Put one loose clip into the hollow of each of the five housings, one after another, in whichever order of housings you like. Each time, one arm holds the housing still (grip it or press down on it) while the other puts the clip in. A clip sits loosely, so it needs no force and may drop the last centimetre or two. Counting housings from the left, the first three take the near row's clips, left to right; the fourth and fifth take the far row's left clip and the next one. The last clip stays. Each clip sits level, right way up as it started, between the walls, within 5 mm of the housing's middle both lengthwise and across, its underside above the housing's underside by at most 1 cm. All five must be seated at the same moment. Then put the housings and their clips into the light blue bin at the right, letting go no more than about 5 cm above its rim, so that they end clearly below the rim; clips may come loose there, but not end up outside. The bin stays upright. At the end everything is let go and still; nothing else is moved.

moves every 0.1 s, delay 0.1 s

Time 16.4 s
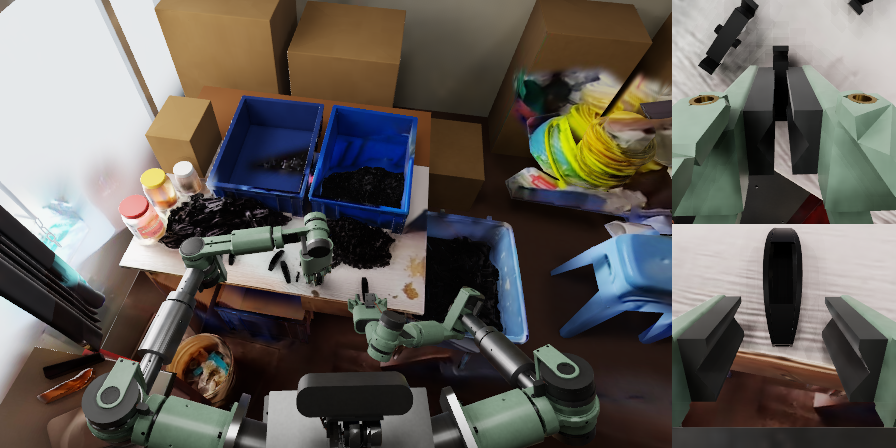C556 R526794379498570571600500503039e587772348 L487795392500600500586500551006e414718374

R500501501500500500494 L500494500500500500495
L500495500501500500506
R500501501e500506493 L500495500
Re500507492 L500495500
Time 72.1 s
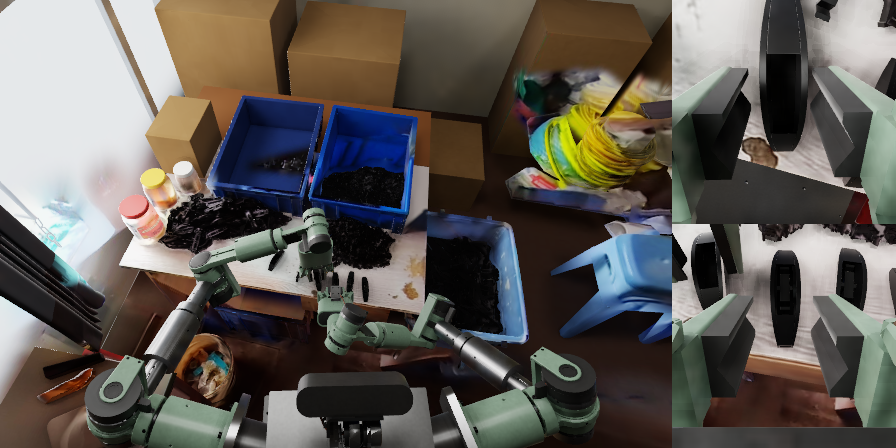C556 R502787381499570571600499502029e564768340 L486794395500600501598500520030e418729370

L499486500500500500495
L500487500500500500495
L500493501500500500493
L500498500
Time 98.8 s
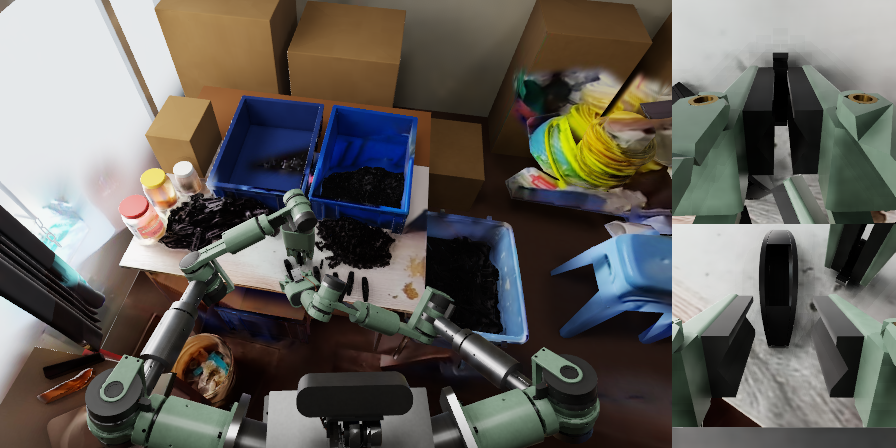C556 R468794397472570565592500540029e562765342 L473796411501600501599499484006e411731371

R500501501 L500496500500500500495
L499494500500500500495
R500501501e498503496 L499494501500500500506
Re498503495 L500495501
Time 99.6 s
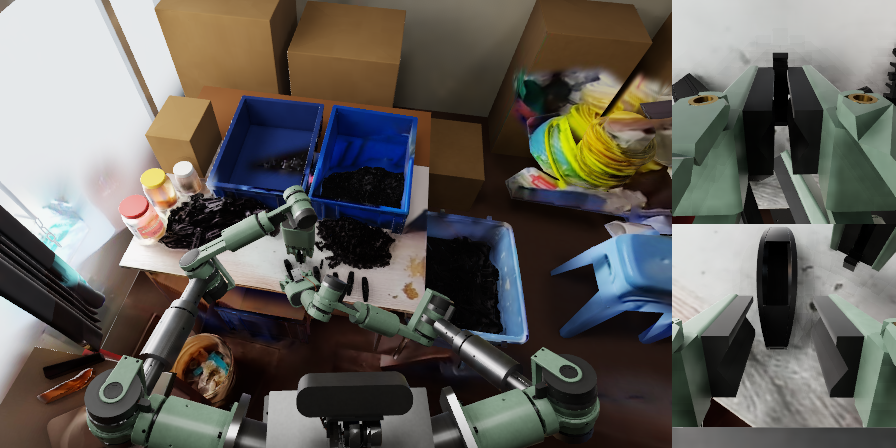C556 R468795398472570565592500540029e562766341 L473792411500600501599500483006e412729371

R499500500 L499496500
R499501501 L500497501
L500498500
R500500500500500500495 L500498500
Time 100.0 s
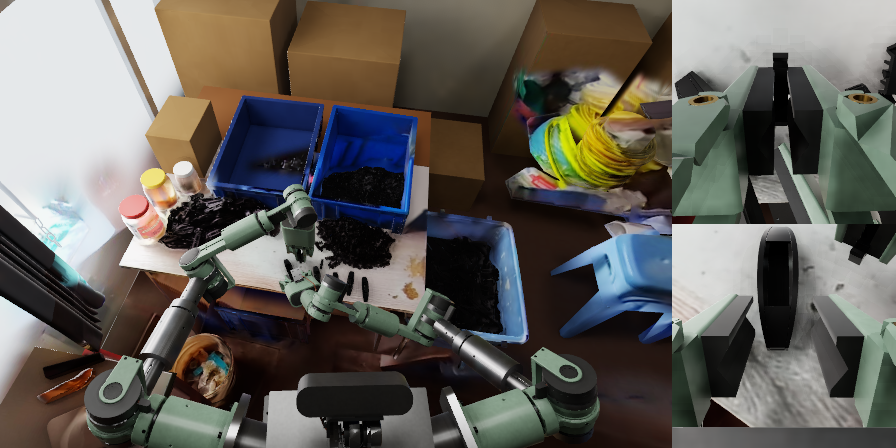C556 R468795398472570565592500540029e562766341 L473791411501600501599500483006e412728371

R500500500500500500495 L500498500
R500501500500500500495 L500497500
R500501500500500500493 L499497500
R500500501500500500493 L499497500
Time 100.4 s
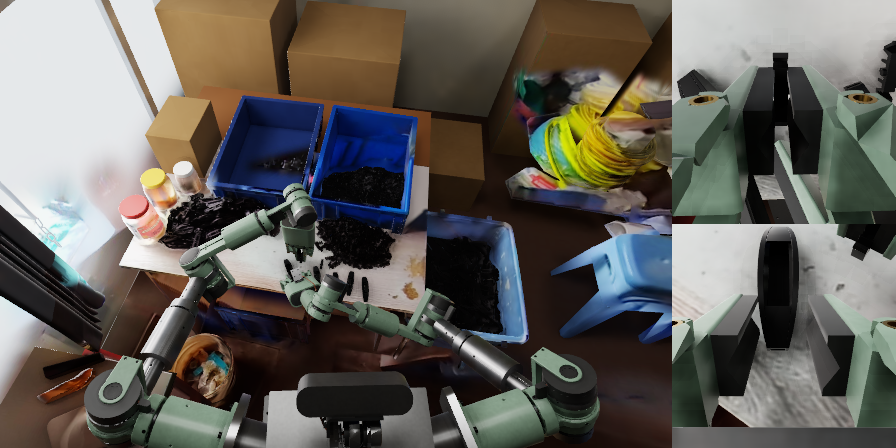C556 R468795398471570565592500540024e562766341 L473790411500600500599500483006e412727372

R500501501500500500493 L500498500
R500501500500500500493 L500498501
R500500500500500500495 L500497500
R500501500500500500495 L500497500
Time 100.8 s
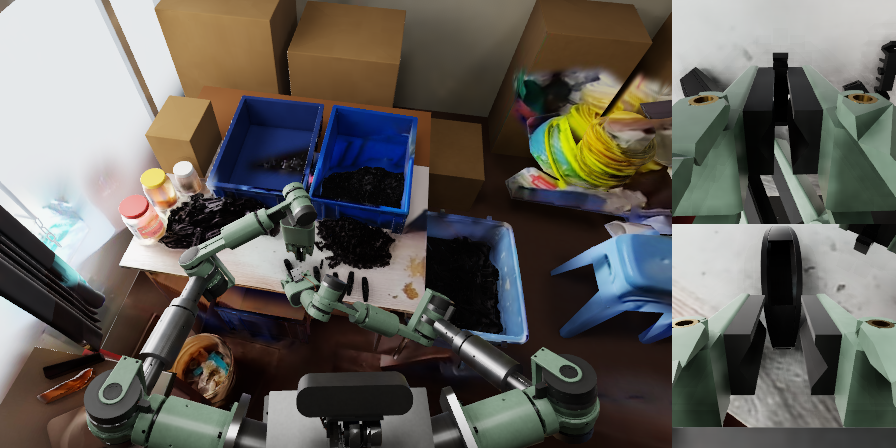C556 R468795398471570565591500540018e562766341 L473789411501600501599500483006e412727372

R500501501500500500506 L500498500
hold
hold
hold
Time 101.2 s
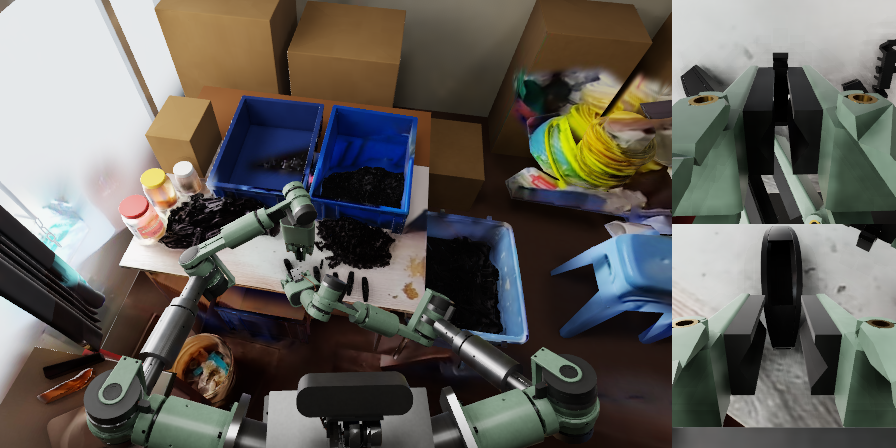C556 R468795398471570565591500540018e562766341 L473788411500600501599500483006e412727372

hold
L499500499500498500500e500501500
L496501497500493500500e497504499
L492503494500488501500e494507498
L489504492499483501500e492510498
L488503491500480500500e489513497
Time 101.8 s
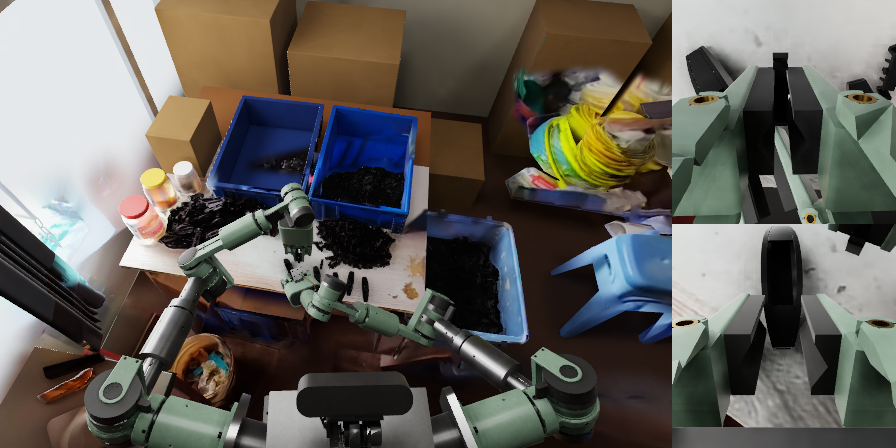C556 R468795398471570565591500540018e562766341 L471788409500600500600500498006e410728371

L487503490500479500500e487514496
L486504491500479500500e488514496
L488503493500481500500e489512496
L490502494500486500500e492509497
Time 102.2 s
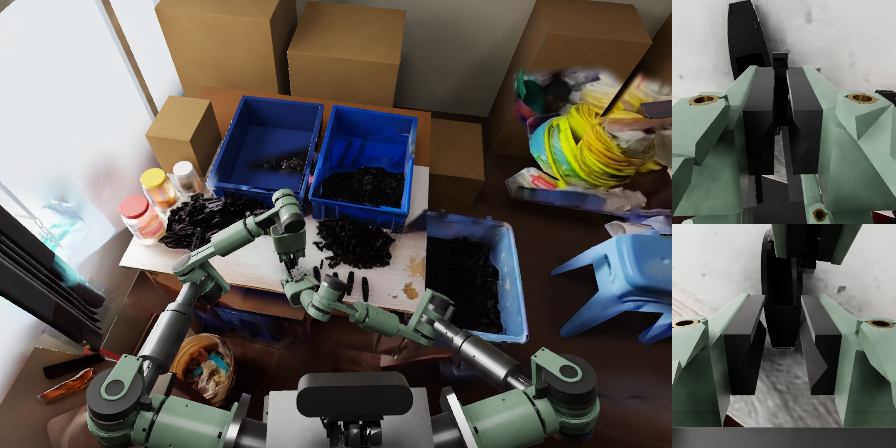C556 R468795398471570565591500540018e562766341 L466789405500600500596500529006e406733370

L494501496500491500500e494506498
L497501499500496500500e497503499
hold
hold
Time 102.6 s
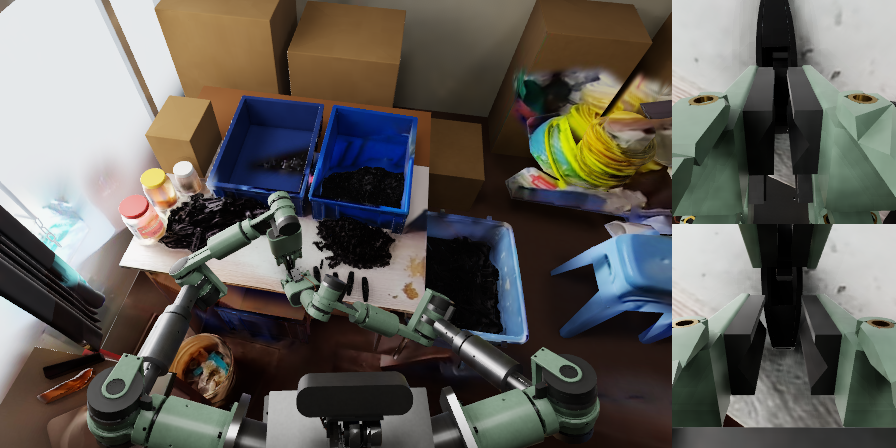C556 R468795398471570565591500540018e562766341 L464790403500600500592500540006e404735369

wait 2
L501501499
L501502498500499500500
L500502498500498500500
L500501499
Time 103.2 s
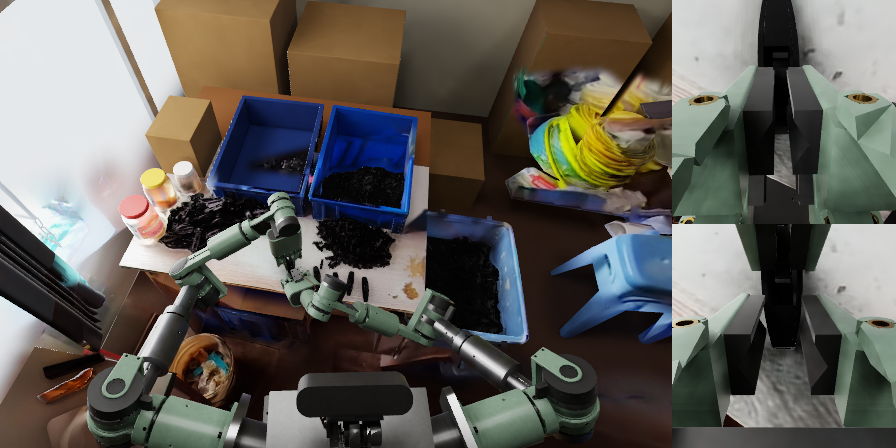C556 R468795398471570565591500540018e562766341 L464790403500600501591500541006e404736369

L501502499500498500500
hold
L500501500
L500502500
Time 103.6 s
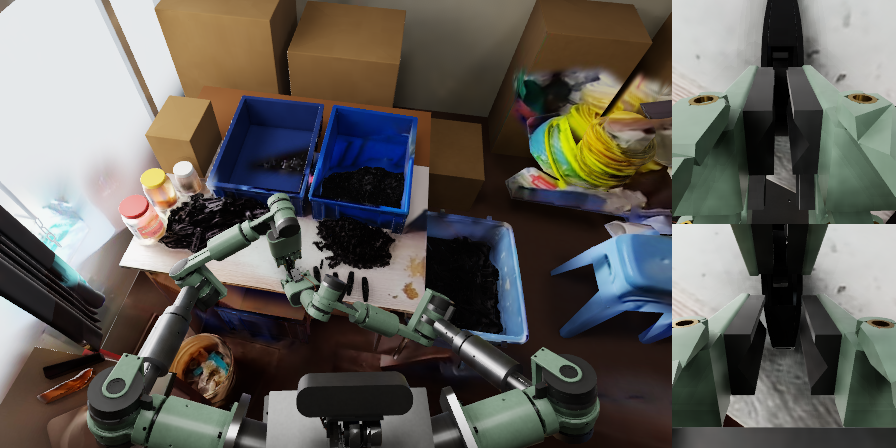C556 R468795398471570565591500540018e562766341 L464791403500600501590500543006e404737369

L500502500
L500502500
L500502500
hold
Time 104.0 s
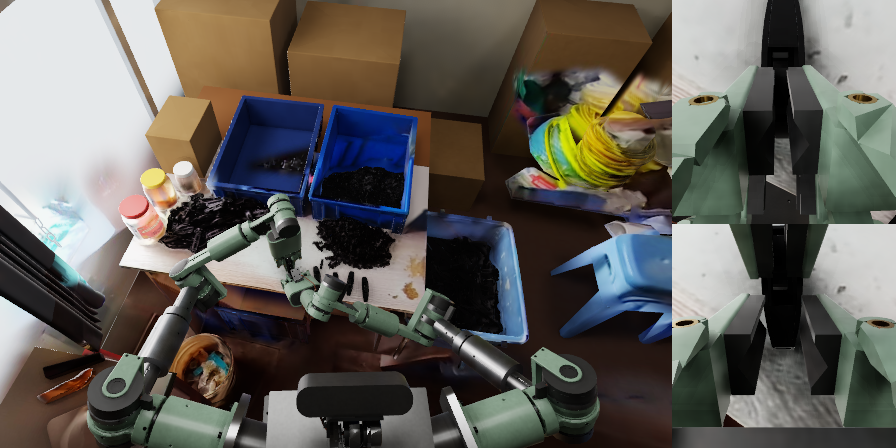C556 R468795398471570565591500540018e562766341 L464792403500600501590500543006e404737369

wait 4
L501500501
L501499501
hold
hold
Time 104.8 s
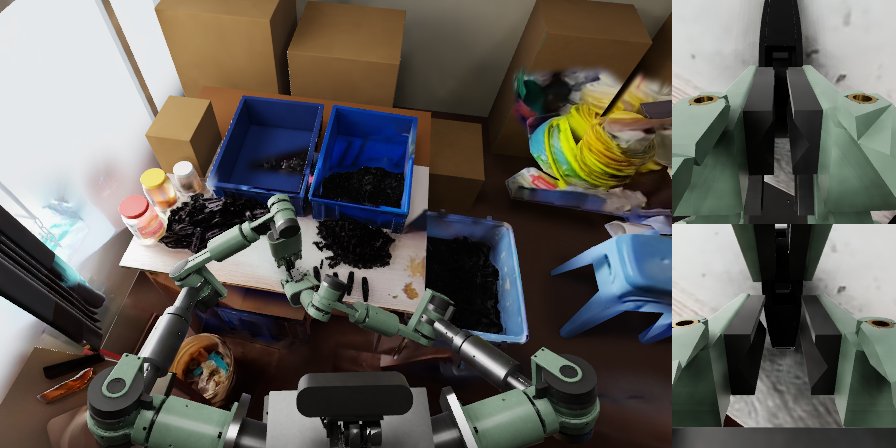C556 R468795398471570565591500540018e562766341 L464792403500600501590500543006e404737368

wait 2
L500500500500500500514
L500500500500500500511
L500500500500500500508
hold
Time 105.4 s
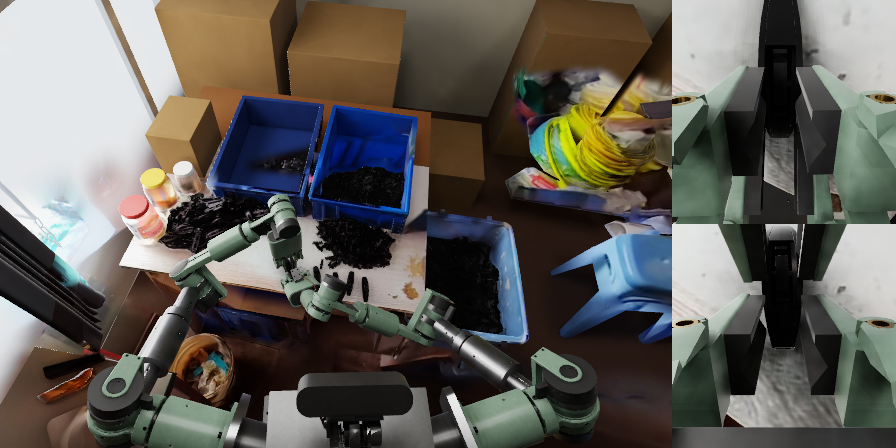C556 R468795398471570565591500540018e562766341 L464792403500600501590500543015e404737368

hold
hold
L500495500
L500490500
L499488500500500500516
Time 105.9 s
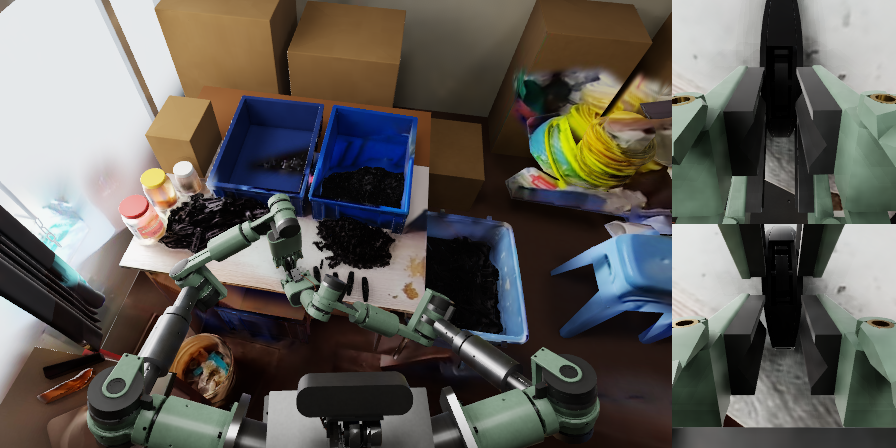C556 R468795398471570565591500540018e562766341 L464791403500600501590500543015e404737369

L499488500500500500516
L500493501500500500511
L500498501
hold
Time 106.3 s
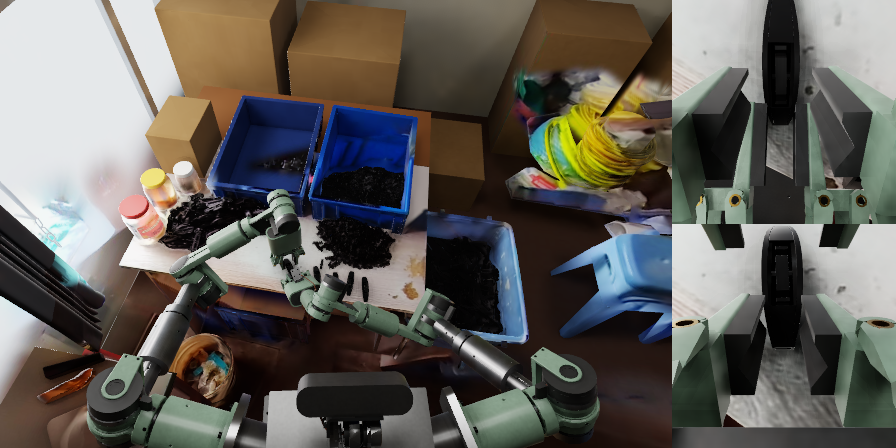C556 R468795398471570565591500540018e562766341 L464787403500600501590500543030e403735369

hold
L477498503e480502499
L425492508e438504495
L388487507e410503488
L406489502e426501485
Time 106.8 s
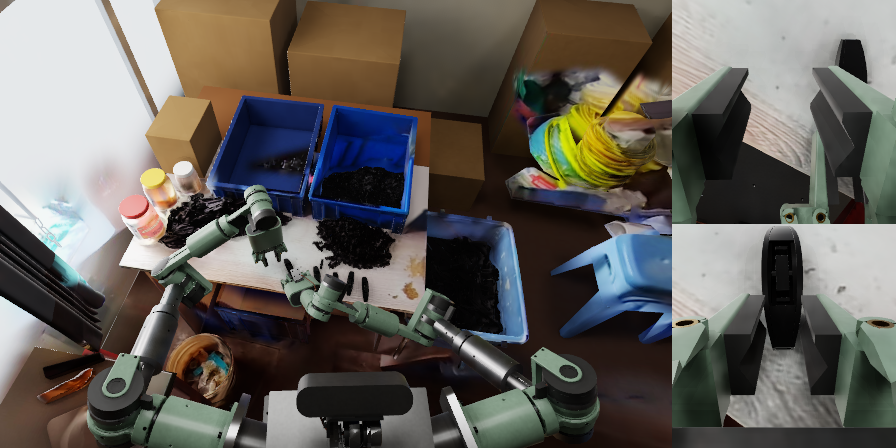C556 R468795398471570565591500540018e562766341 L444784404500600501591499542030e391735368

L458495500e468500492
L492500499
hold
hold
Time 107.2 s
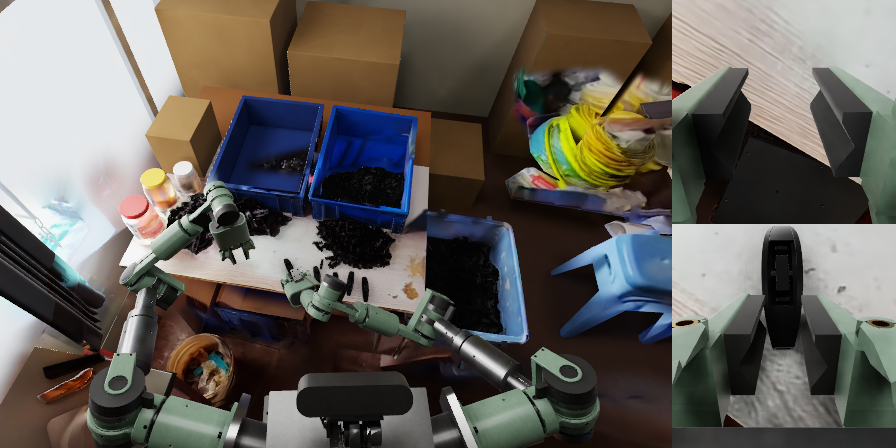C556 R468795398471570565591500540018e562765341 L426782404500600501590500544030e374735364

hold
R500494499
R500488499
R500487500
R499487500
R499487500
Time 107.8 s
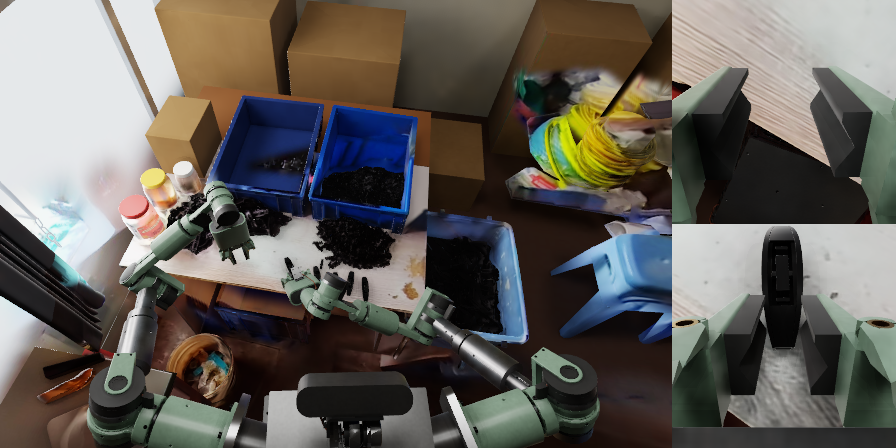C556 R468792398472571565592500540018e561764342 L426782404500600501590500544030e374735364

R499486500
R500492500
R500498500
hold
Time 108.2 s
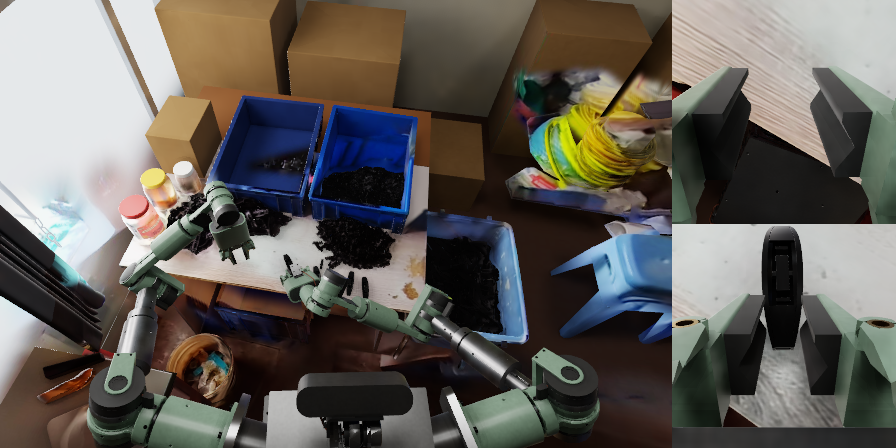C556 R468788398472571565592500540018e560762343 L426782404500600501590500544030e374735364

hold
R507499502499501500500e503499503
R527495508496504500500e512499510
R552490515492507500500e523499517
R573484519490510501500e535499523
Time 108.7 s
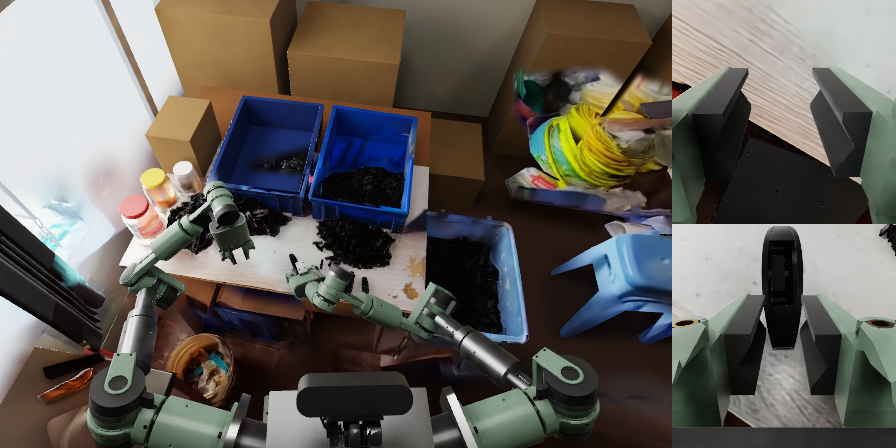C556 R476786400474574562593502537018e564762346 L426782404500600501590500544030e374735364

R590479517490511501500e544497527
R603474513491511500500e552495528
R608472506493511499500e555493526
R607472499495510499500e556492522
